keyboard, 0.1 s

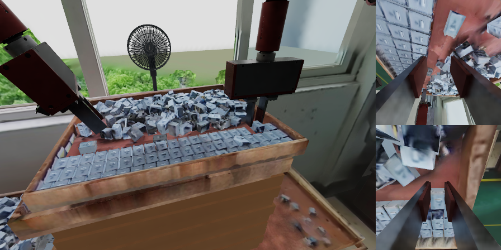R 165 217 405, 0 100 0, 98 0 20, 19. L -185 161 310, 35 91 21, -51 0 86, 33. Base. Head -14 30. Camera 217, -1 49 87, 100 2 0

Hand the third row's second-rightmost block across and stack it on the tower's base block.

R> d1 r2 w1 x19 L> d5 r2 q1 x1
